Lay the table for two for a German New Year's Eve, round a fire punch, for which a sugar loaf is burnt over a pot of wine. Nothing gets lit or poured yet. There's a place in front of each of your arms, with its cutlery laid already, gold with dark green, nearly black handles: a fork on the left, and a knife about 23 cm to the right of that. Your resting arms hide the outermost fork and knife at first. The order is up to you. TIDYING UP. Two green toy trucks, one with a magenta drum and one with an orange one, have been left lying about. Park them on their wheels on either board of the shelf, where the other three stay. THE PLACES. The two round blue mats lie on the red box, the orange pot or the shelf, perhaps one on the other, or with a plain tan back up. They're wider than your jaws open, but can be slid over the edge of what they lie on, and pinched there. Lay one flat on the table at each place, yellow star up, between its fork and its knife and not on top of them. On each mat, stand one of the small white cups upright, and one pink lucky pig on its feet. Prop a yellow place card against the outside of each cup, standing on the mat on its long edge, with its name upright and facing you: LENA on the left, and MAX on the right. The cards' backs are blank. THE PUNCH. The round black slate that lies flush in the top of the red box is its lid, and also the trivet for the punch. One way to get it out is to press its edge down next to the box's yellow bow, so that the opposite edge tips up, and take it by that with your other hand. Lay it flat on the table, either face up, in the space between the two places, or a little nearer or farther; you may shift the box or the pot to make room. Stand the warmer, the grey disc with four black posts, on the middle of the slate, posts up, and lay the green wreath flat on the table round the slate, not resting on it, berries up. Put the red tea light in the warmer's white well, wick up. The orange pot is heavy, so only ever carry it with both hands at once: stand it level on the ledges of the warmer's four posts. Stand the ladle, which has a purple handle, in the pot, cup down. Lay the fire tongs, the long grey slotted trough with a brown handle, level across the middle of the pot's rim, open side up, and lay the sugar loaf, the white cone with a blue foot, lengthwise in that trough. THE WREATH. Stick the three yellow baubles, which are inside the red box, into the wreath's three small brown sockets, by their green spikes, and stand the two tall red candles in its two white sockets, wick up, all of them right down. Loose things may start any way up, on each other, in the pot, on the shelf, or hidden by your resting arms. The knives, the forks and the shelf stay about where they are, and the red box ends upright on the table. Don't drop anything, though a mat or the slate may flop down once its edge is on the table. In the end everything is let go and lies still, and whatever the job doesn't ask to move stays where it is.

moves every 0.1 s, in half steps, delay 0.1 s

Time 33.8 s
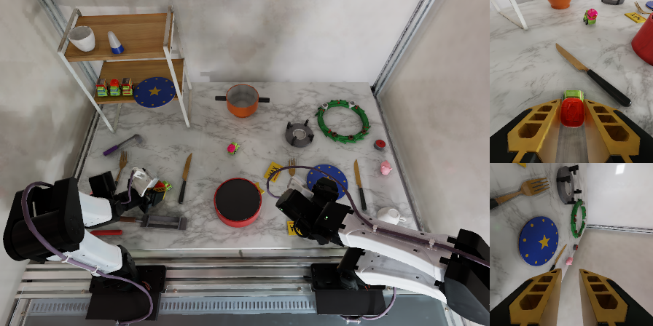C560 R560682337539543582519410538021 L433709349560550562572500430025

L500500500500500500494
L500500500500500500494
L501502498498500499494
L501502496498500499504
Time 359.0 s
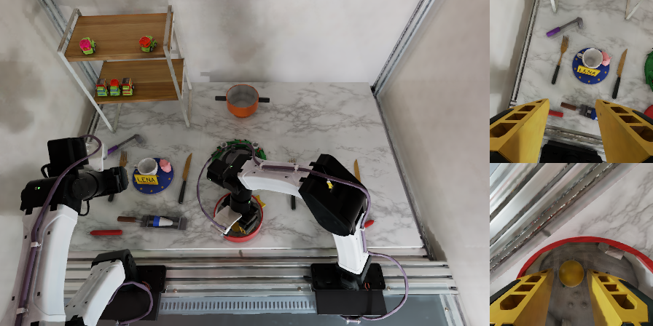C560 R495710313492594468420513559042 L409669333489584553598500520057

R498496501
R499496502
R499496502
R499496502
R499496502
R500496500
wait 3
R499496502499498502494
R499496502499498502494
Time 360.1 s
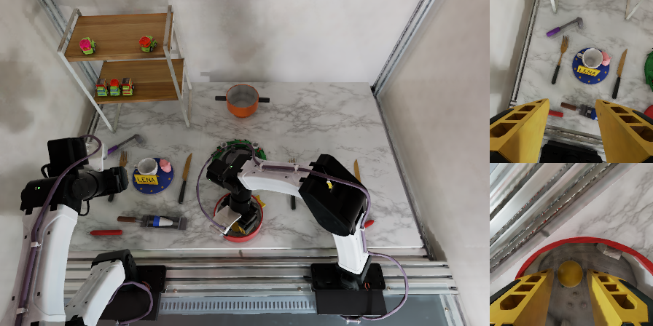C560 R495710313491594468420513559041 L409669333489584553598500520057

R500496500499500502488
R500496500499500502488
R500496500499500502488
R499496502499500502488
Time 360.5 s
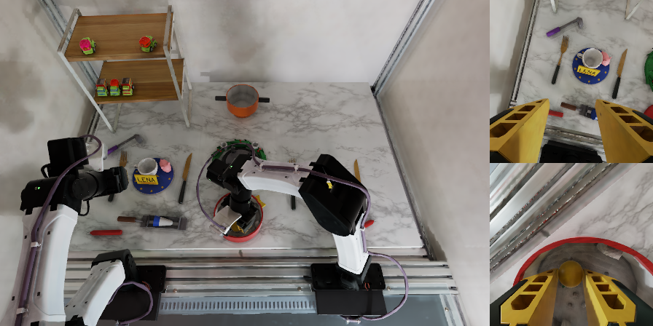C560 R495710313491594468420513559029 L409669333489584553598500520057

R500498500500500500494
R500498500500500500494
R500498500500498500494
R502498501500500500504
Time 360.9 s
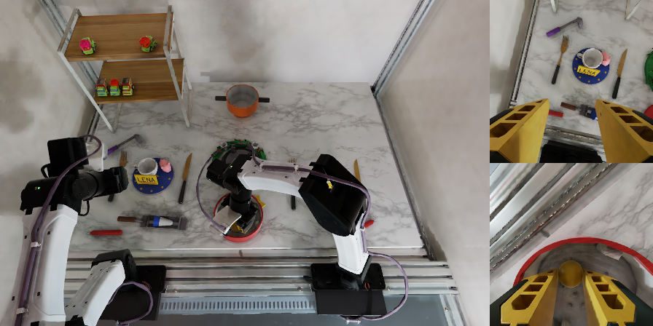C560 R495709313491594468420512559029 L409669333489584553598500520057

R500470500
R501444498
R500448500
R500464500
R507486498
R508498494497500495500
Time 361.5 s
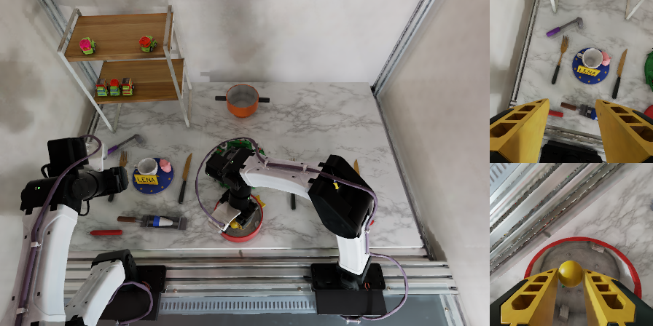C560 R493703314489595470420510559029 L409669333489584553598500520057

R507498496
R505498497
R505498497
R505498497
hold
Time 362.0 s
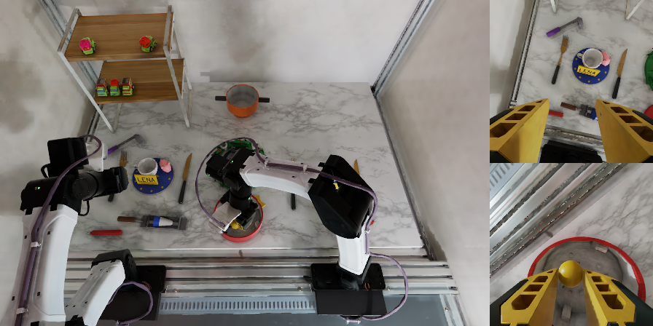C560 R494703313490594469420511559029 L409669333489584553598500520057

hold
hold
hold
hold
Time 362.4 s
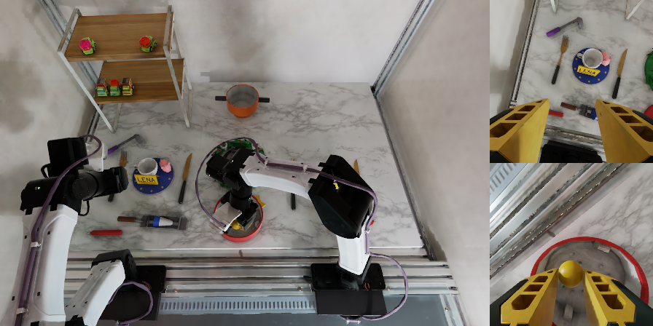C560 R495703313491594468420512559029 L409669333489584553598500520057

hold
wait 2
R496466507501504498500
R492432512501508498500
R466430555505524495500
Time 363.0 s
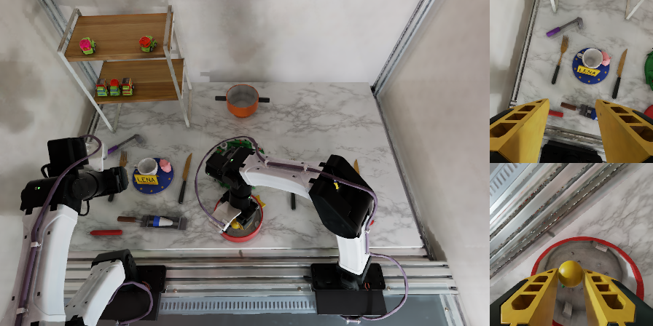C560 R493700314490594469420511559029 L409669333489584553598500520057

R450448590509540492500
R436492609507548490500
R436540609504550487500
R447568583502542486500
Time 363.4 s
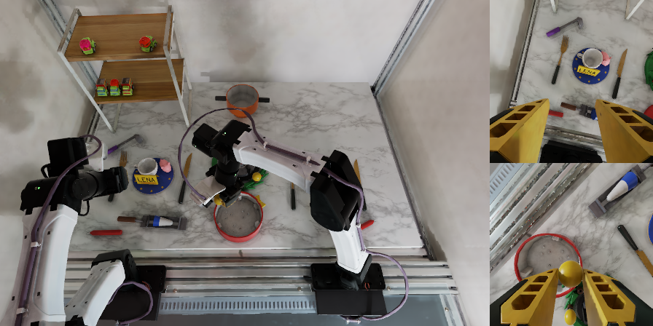C560 R481688328480595477429502571029 L409669333489584553598500520057

R452570565503536490500
R455564556504530495500
R450562560506528500500
R452562559508524502500
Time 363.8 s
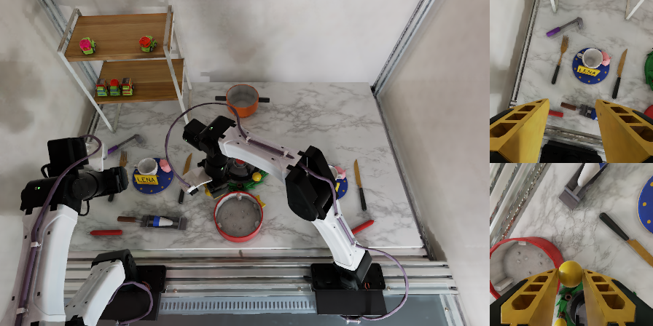C560 R473695337480596480442505581029 L409669333489584553598500520057

R456564554508522502500
R467568545508516502500
R473572538508512502500
R481572532508510502500
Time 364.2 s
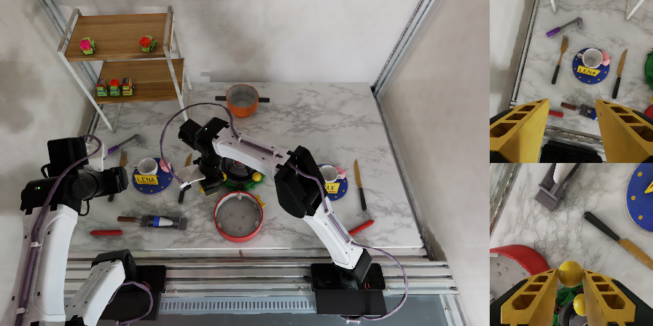C560 R468701341477596482447503585029 L409669333489584553598500520057

R488576528506508500500
R496580522505508497500
R499582518504506495500
R499572516504506495500
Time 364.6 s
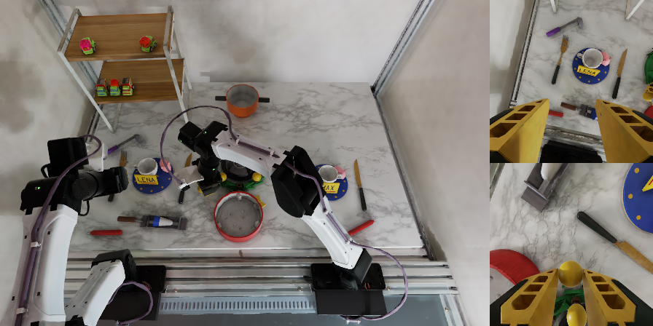C560 R467704342476596483448502585029 L409669333489584553598500520057

R499562516503506497500
R500554515503506497500
R502550513503506497500
R500546515503506497500
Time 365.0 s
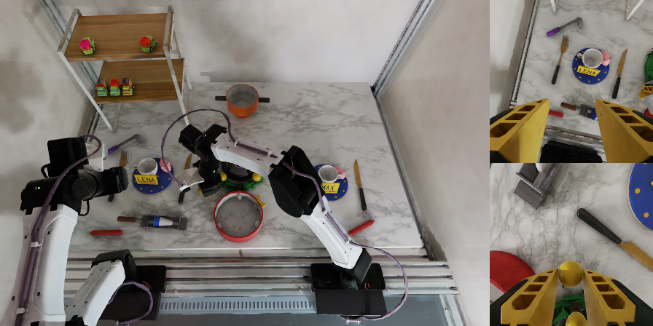C560 R467707342476596484448501585029 L409669333489584553598500520057

R502546513502506494500
R501538513503506497500
R502528509
R500512506
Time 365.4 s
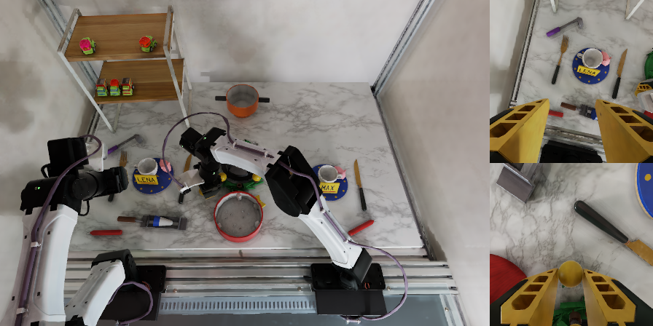C560 R467712343477596484450502587029 L409669333489584553598500520057

R496500505
R498496501
R500498500
hold
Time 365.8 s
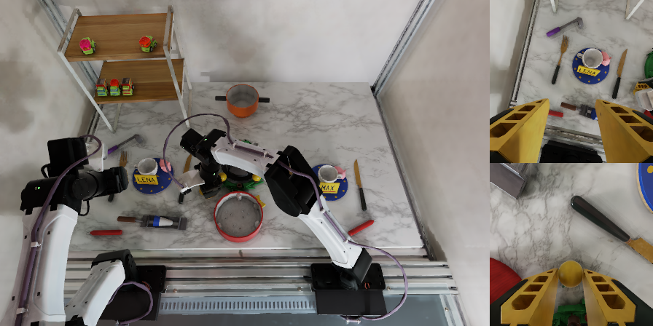C560 R467713344477596486451501587029 L409669333489584553598500520057

hold
R501498498498498499514 L501500498500500500495
R501498498499498498514 L501500498500500500495
R504460501500498500510
R508422502501498502500
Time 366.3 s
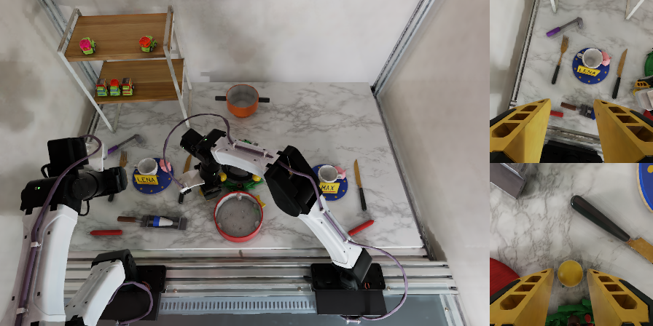C560 R467713344477596486451501587042 L409669333489584553598500520053

R515414506
R523416508
R526424503503500503500 L502500501
R525424501503502503500 L504500501500504500500
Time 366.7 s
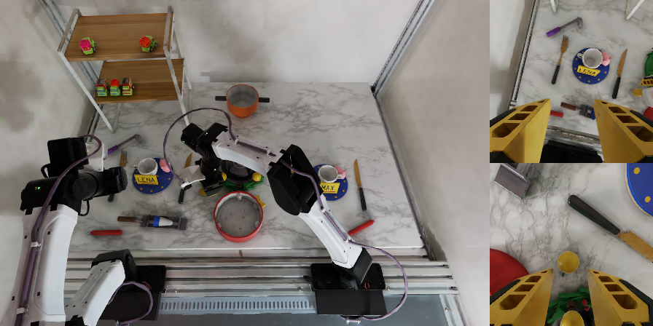C560 R469709346478596485452502588042 L409669333489584553598500520053

R524430496505506505500 L524518511497532497500
R527444491503508503500 L545536523493560496500
R532458488502512501500 L571554527492588491500
R526462497504514501500 L585564528495604488500
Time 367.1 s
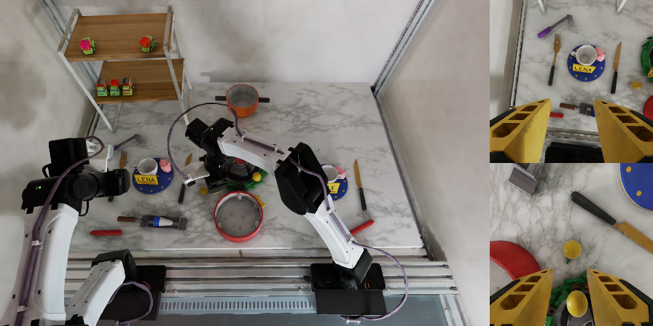C560 R473705346478596486455503589042 L413671334498586552600500504053

R523460500507516504500 L598564530505614483500
R518454503509518507500 L603558531515618477500
R518450503510518509500 L607554533527618472500
R515448506511518512500 L611550534536618467500
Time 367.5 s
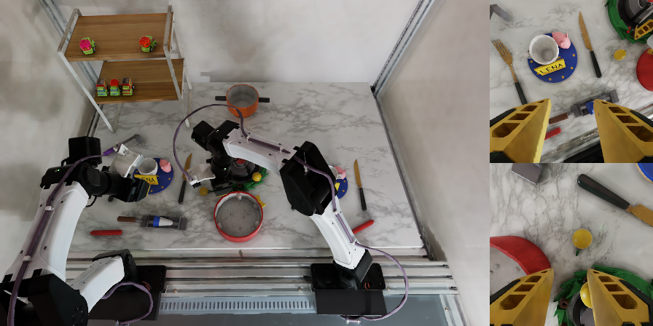C560 R478705344480597486461505592042 L425684337529588538589490455053

R517450505511518512500 L614550530544612461500
R517452507509518511500 L615548528548606455500
R517454507510520509500 L601538525548588455500
R517454505510520509500 L585526522545570459500
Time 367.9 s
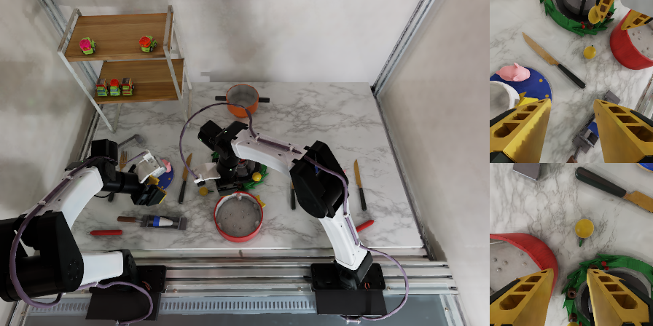C560 R482703343478597489469504595042 L440696340560577523552485416053

R522454502510522509500 L570514516540552463500
R524454503512522510500 L561510511535542466500
R530452504512526510500 L556510508525532470500
R535450508514530510500 L551512504520526473500
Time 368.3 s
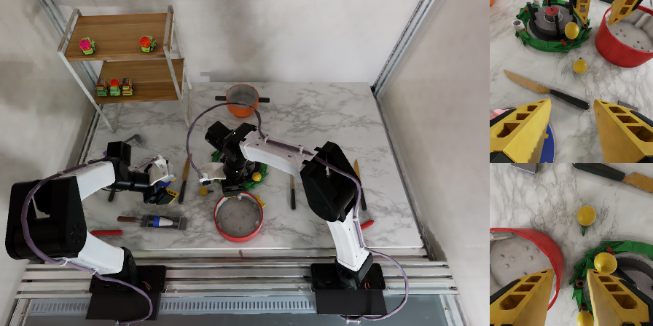C560 R487701342478597491479504598042 L448701343574565518527495404053

R544450506514536510500 L548510501513520477500
R553448505514542510500 L544510498510514480500
R570444503516554511500 L541510495505510483500
R584442503515562513500 L540510493500508485500
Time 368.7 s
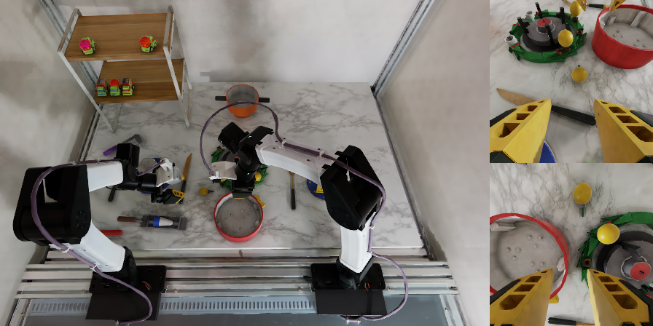C560 R496698341477597498497502600042 L454704345579559516518502402053

R610436500517578513500 L529506492496504486500
R629432499519590514500 L521502491494502486500
R645430494521600512500 L515498490491500487500
R654432494521604512500 L514498487491500487500
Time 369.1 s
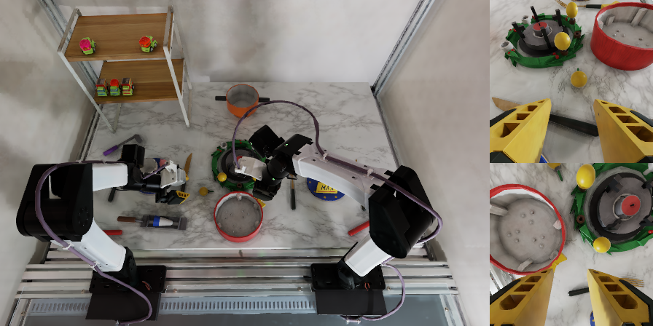C560 R516692338476596511534498594042 L456705345580558516516505401053

R659436491521606512500 L513498485489500488500
R664442486520606512500 L513500483489502488500
R669448475516604511500 L513500485491502489500
R671452470516602511500 L510500488494502492500
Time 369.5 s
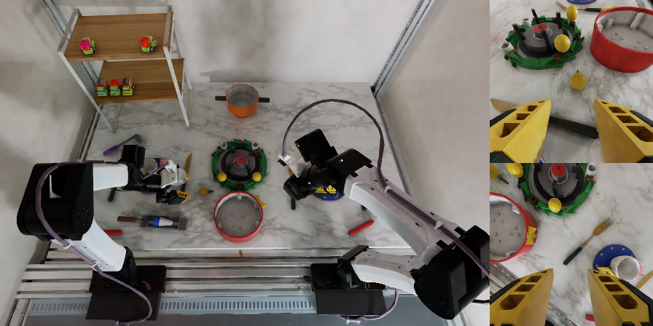C560 R544680337482592536582494557042 L457705344582555514516502401053

R669454467516600511500 L506498493
R666458466516596511500
R649462467514586510500
R631468471514576510500
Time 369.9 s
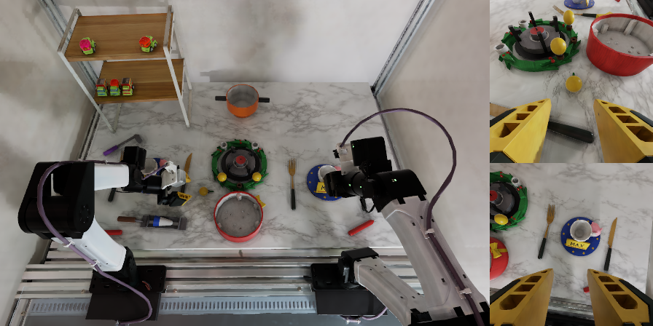C560 R569673334498587549599496511042 L458705343584553513516500401053

R588476475512552508500
R554476484513534506500
R519478493512512503500
R502480499510502503500
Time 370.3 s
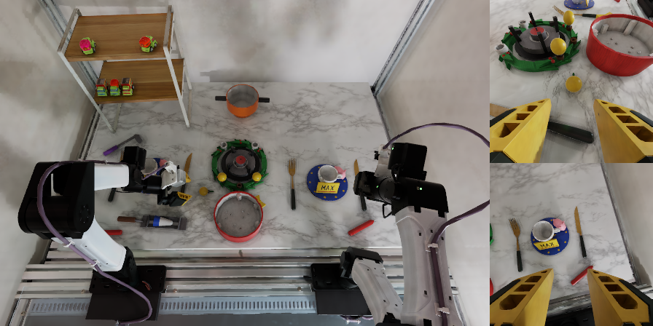C560 R585671330513586549597498478042 L458705343584553513516500401053

R496482501510500501500
R493480502510498501500
R495480503510498501500
R496480501510498501500
R495482503510498501500
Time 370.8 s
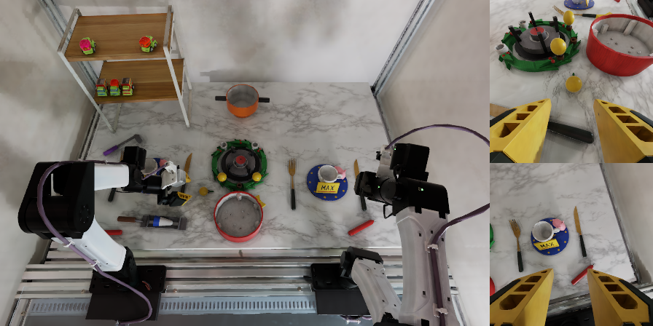C560 R585671330512586550597500477042 L458705343584553513516500401053

R497486503506498500500
R499490504
R501494504
R501494502
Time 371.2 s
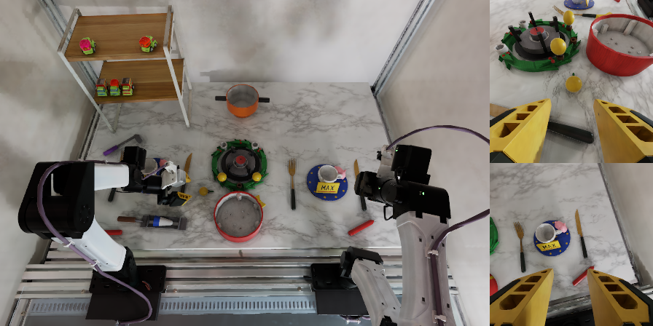C560 R585669330512584553597501477042 L458705343584553513516500401053

hold
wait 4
L510514503499498502500
L521526506499498504500
L531530507
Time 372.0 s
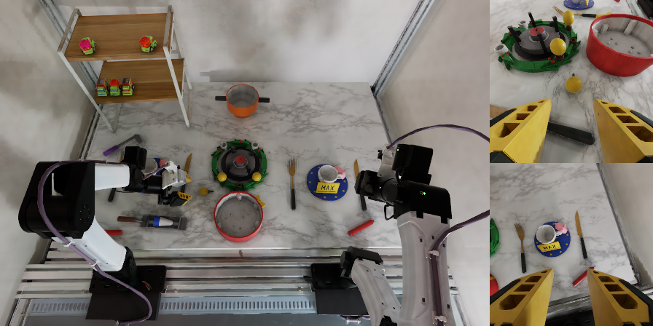C560 R585669330512584553597501477042 L459706344584553513515500401053

L533530507
L530522513502494501500
L527518514502494501500
L521516512
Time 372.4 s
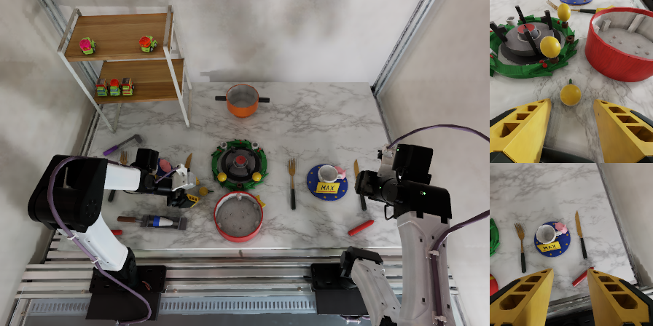C560 R585669330512584553597501478042 L466710344583554511513499401053

L520512510500496500500
L510510507
L503506505
L496504505
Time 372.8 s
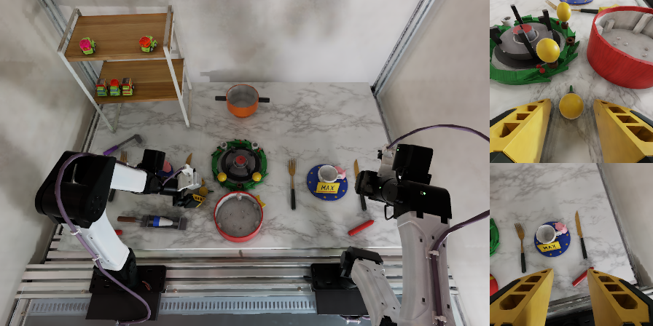C560 R585669330512584553597501478042 L469711344584553511513499401053

L497504503
L495504503
L496504501
L496504501
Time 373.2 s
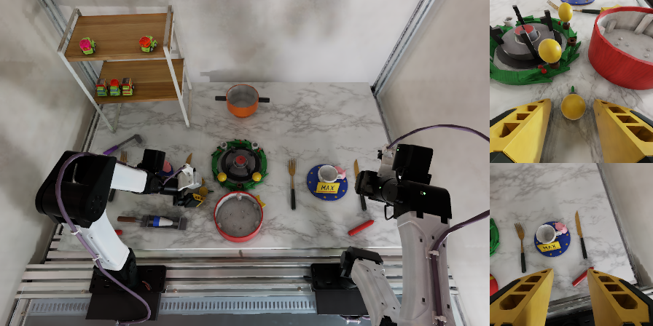C560 R585669330512584553597501478042 L469711345584553512514500401053

L496504499
hold
hold
hold
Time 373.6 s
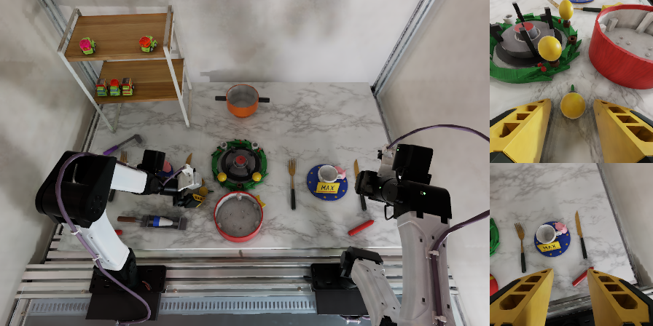C560 R585669330512584553597501478042 L468712345583554512515499401053

hold
L500500500500500500494
L500500500500500500494
L500500500500500500488
L500500500500500500488
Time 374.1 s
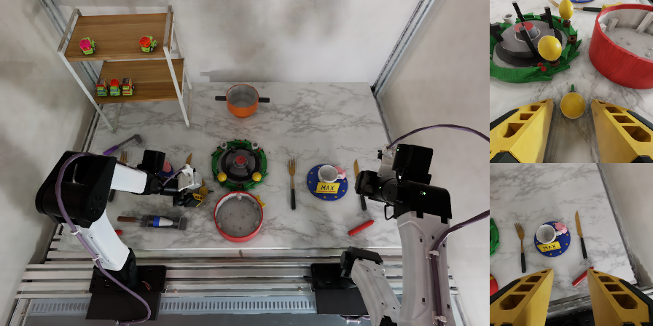C560 R585669330512584553597501478042 L468712345583554512515499401045

L500500500500500500488
L500500500500500500488
L500500500500500500488
L500500500500500500488
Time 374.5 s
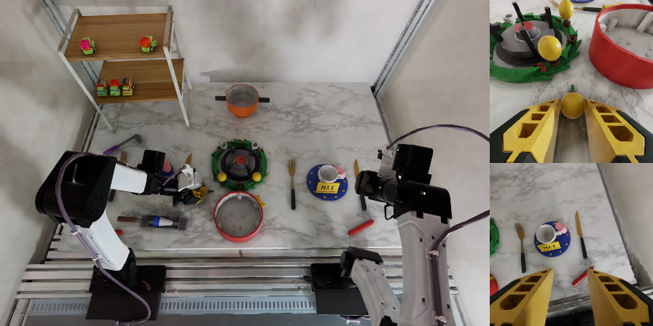C560 R585669330512584553597501478042 L468712345583554512515499401029

L500500500500500500494
L500500500500500500494
L501500498500500500494
L501500498500500500504
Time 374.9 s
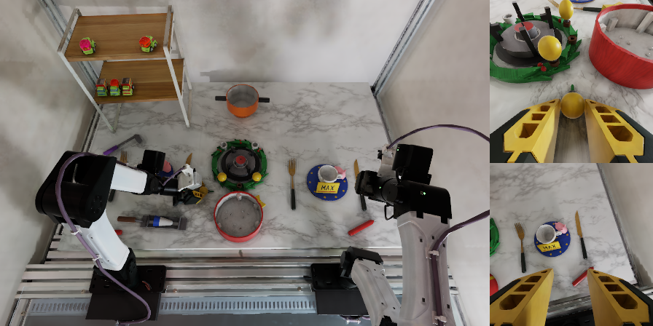C560 R585669330512584553597501478042 L468712345583554512515499401029

L501478498
L499454498
L500452500
L501454502
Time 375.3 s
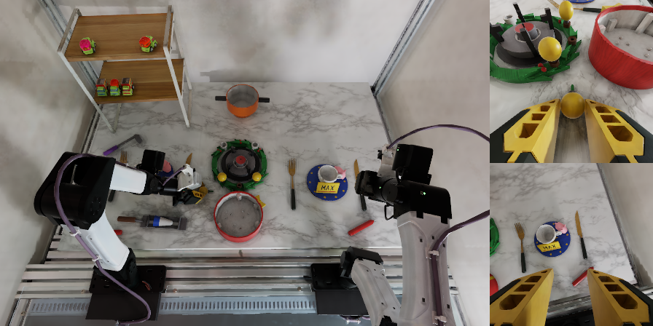C560 R585669330512584553597501478042 L468710344583554512515500401029

L501470504
L500476506
L502476509
L503474511
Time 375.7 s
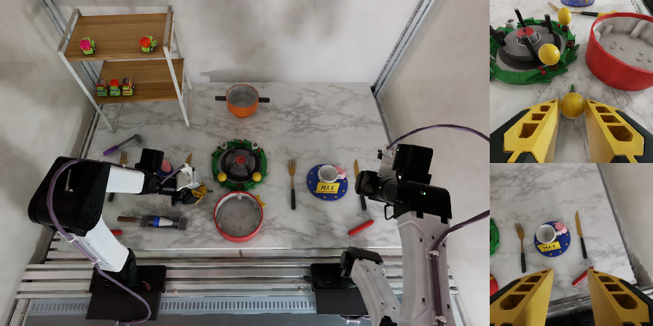C560 R585669330512584553597501478042 L468709343583555512515498401029

L502474513
L502476513
L502484507
L502494501
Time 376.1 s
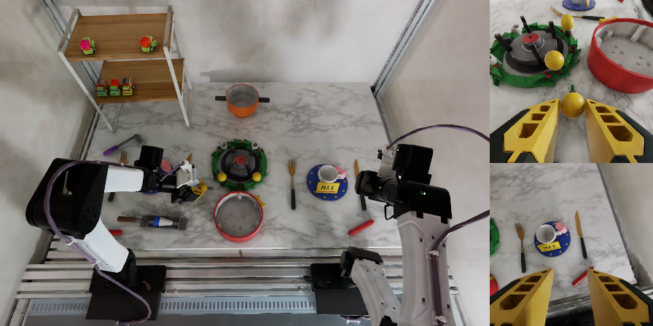C560 R585669330512584553597501478042 L468706345583554513515500401029

hold
hold
hold
hold
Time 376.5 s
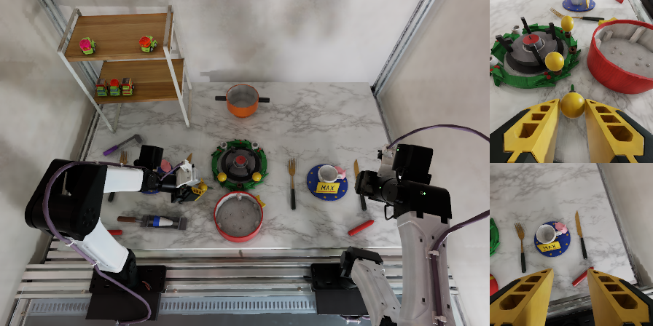C560 R585669330512584553597501478042 L468706345583554512515499401029

L505478504484492506500
L510458507466484511500
L519450505451476517500
L523460494440472522500
L521484479430468528500
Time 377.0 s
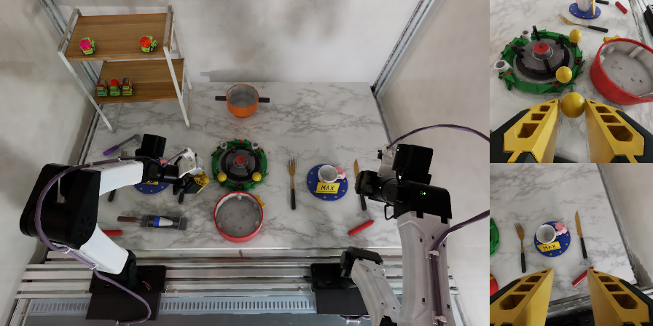C560 R585669330512584553597501478042 L471698348580558512522490403029

L515496475427466531500
L514500479431464532500
L516502482434464535500
L518510482435464538500
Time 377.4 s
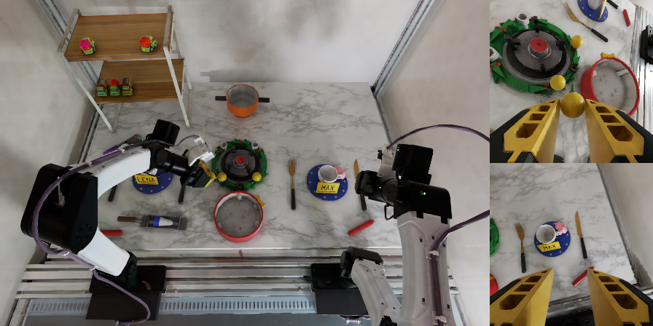C560 R585669330512584553597501478042 L476691348571570503539465415029

L519516483437464540500
L521518485437460545500
L523516486438456549500
L526514489441452554500
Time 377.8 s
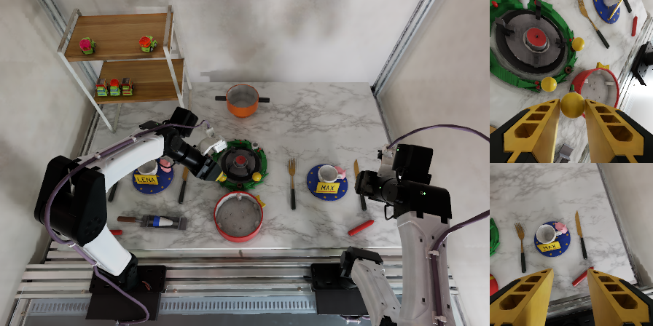C560 R585669330512584553597501478042 L483687348559581495558453433029

L526516489444448559500
L524522490449446562500
L520528489452444565500
L513536489461446566500
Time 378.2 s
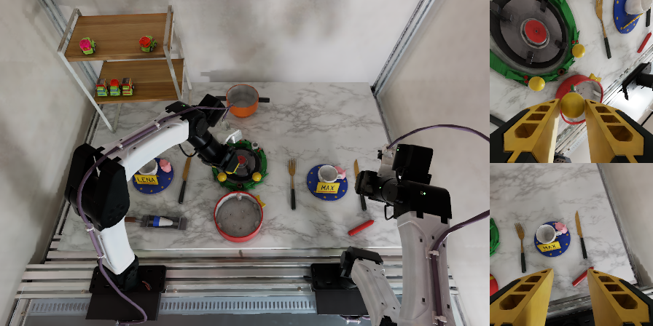C560 R585669330512584553597501478042 L492684350542590488580457458029

L507542490465448565500
L499546489472452563500
L494548490478454562500
L492560491483458560500
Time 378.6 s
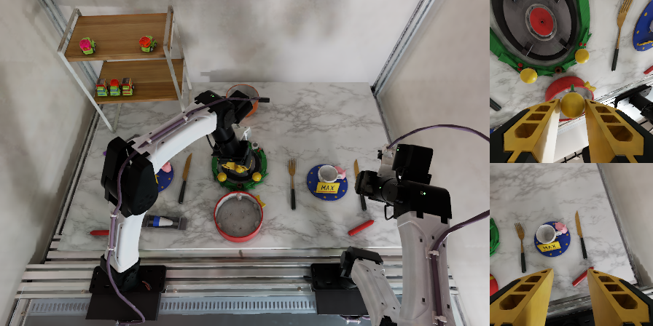C560 R585669330512584553597501478042 L497684350526595485594471480029

L491570493488460557500
L486580492489474545500
L481584495493484533500
L475576493493492523500
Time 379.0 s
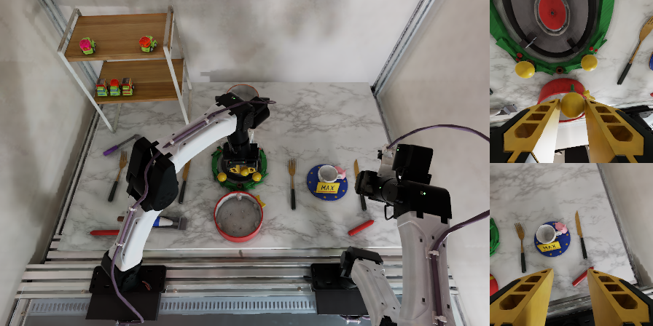C560 R585669330512584553597501478042 L500689350512598484599487497029

L475574493495498519500
L482566497496500515500
L489550503501500513500
L490544506501500513500
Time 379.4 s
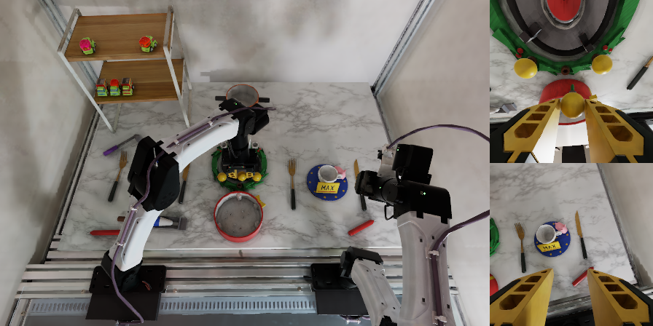C560 R585669330512584553597501478042 L498694348508598482600492500029

L489544503499502512500
L487544501499502512500
L487544501499502512500
L489542501499502512500
